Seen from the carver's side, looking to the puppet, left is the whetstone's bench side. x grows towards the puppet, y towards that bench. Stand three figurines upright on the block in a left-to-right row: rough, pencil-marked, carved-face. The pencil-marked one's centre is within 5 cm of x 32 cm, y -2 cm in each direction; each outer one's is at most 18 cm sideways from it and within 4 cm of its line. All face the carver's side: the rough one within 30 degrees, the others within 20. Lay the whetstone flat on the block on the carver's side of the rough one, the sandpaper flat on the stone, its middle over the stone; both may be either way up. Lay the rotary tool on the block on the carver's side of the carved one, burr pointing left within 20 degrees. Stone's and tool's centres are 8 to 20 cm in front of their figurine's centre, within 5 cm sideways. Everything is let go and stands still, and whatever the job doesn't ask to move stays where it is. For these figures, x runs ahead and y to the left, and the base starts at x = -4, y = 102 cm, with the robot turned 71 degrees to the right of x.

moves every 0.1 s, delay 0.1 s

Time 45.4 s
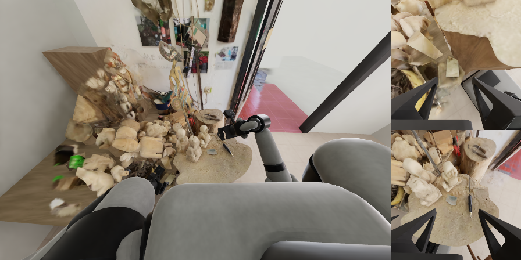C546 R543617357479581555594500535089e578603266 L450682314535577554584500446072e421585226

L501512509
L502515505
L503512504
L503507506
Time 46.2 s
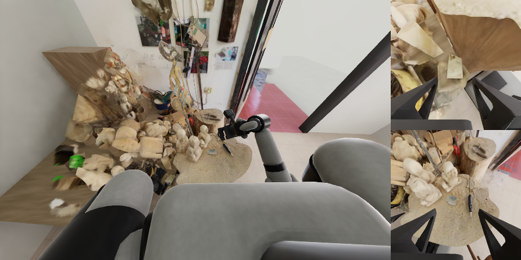C546 R543617357479581555594500535089e578603266 L450691317535575556584501446072e428592228

L502505504
L502502504
L502498504
L501497503
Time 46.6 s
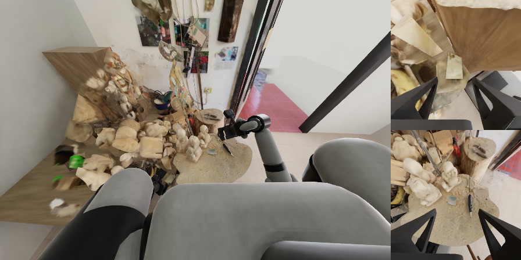C546 R543617357479581555594500535089e578603266 L450693317535575556584501446072e429593229

L501497503
L501497503
L501497503
L501498502
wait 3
L504510508500501499500
L507521515
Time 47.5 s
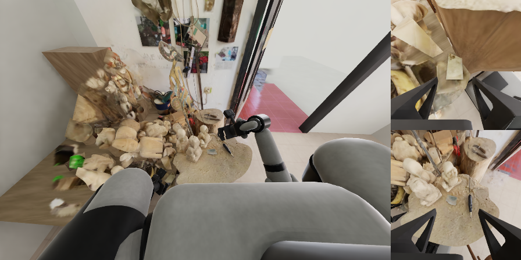C546 R543617357479581555594500535089e578603266 L451694318536575556583501445072e431595231

L508523517
L510518518501500499500
L510515515
L509514513
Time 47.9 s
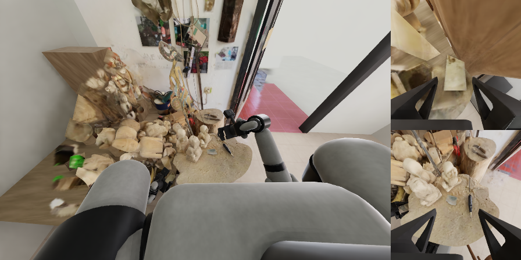C546 R543617357479581555594500535089e578603266 L454703324536575556583501445072e438600238

L507510509
L505507507
L503503504500501500460
L501501501500500500460
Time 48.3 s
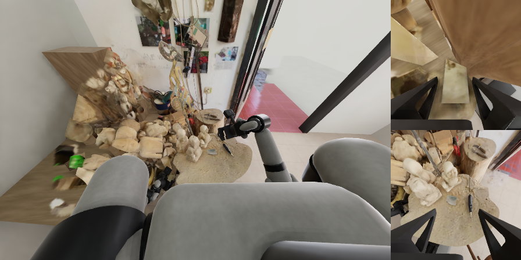C546 R543617357479581555594500535089e578603266 L456707327537574556583500445057e442603243

L500500499500500500460
L500500499500500500460
L500500499500500500460
L500500499500500500460
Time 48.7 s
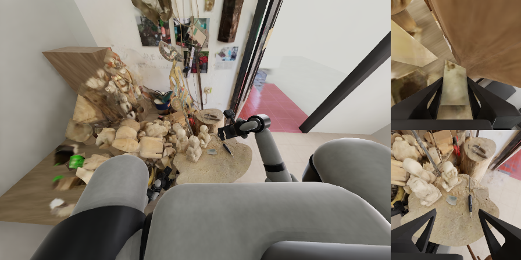C546 R543617357479581555594500535089e578603266 L456706327537574556583501444048e441603243

L499492498
L499483498
L498478499
L494480497
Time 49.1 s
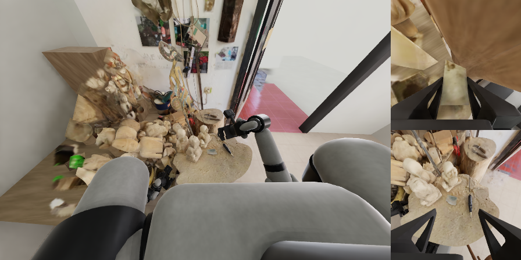C546 R543617357479581555594500535089e578603266 L457701328538573556583500444048e438601240

L495481496
L496481496
L496488498
L496495500
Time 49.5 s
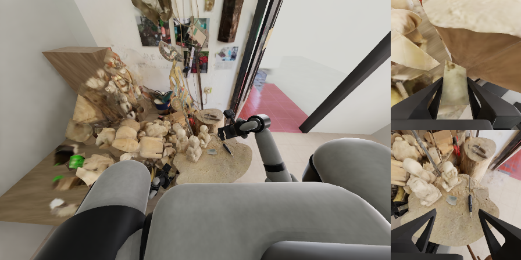C546 R543617357479581555594500535089e578603266 L457694327538574556582500443048e434598236

L497499499
L497498500
L498498501
L498498502
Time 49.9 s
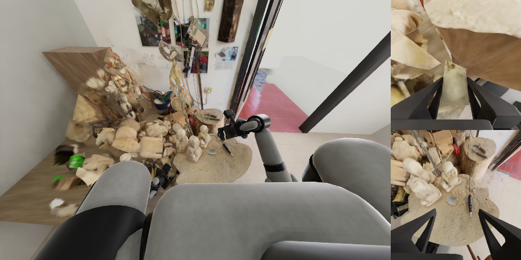C546 R543617357479581555594500535089e578603266 L456694326538574556583500444048e433597236

L498498501
L499498501
hold
hold
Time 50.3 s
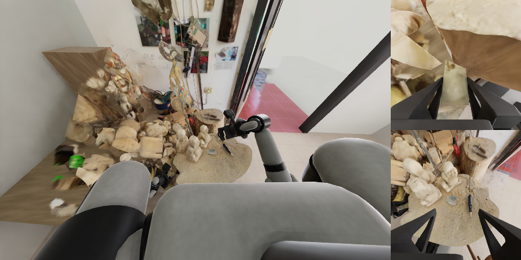C546 R543617357479581555594500535089e578603266 L456694327538574556583500444048e432596235

hold
L499480495
L499461491
L502453488499501501490
L505457484
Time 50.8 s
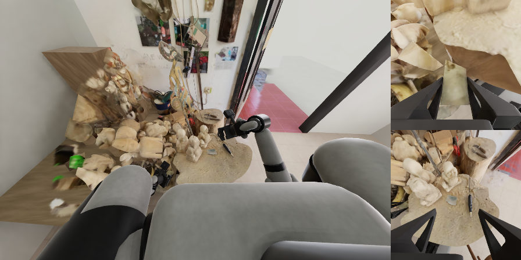C546 R543617357479581555594500535089e578603266 L456680325537574557584500445048e426591231

L522463484497500500490
L535470483495499499490
L541480488496499498490
L537489494
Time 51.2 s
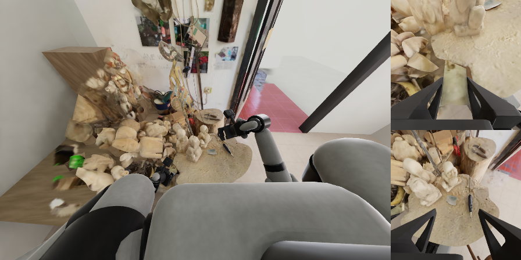C546 R543617357479581555594500535089e578603266 L468667320537576554584497446048e421585228

L533494498498498500490
L524492503
L524490505e508508505
L528493502500499501490e512512505
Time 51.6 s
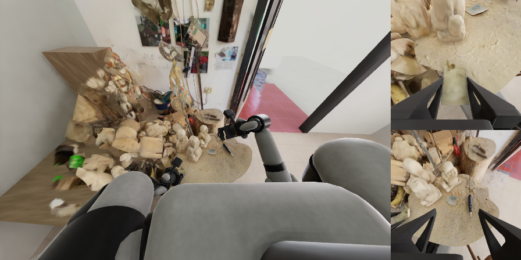C546 R543617357479581555594500535089e578603266 L478666319535577553585496448048e425589228

L539492500498499499490
L526492504
L524492506501499499490
L529493503500498500490
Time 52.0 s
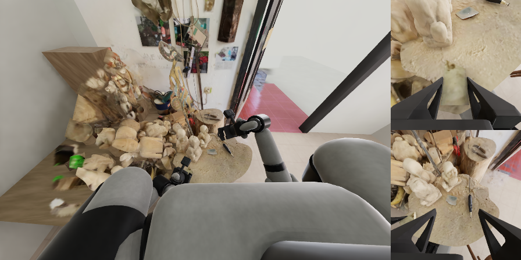C546 R543617357479581555594500535089e579603266 L490664318535579551586495449048e431594230

L539494499
L525495501500499499490e525516495
L523496503499498500490e528517494
L529497500
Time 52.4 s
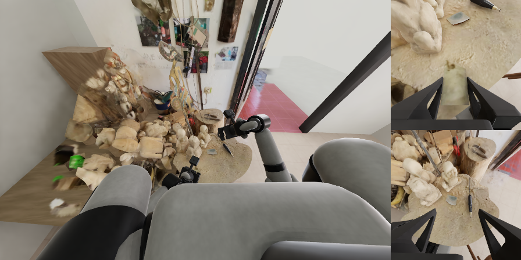C546 R543617357479581555594500535089e579603266 L501663318533580550587494451048e440600230

L537496497498499497490
L524499500e529512495
L510498504e524509492
L512504498499499498490
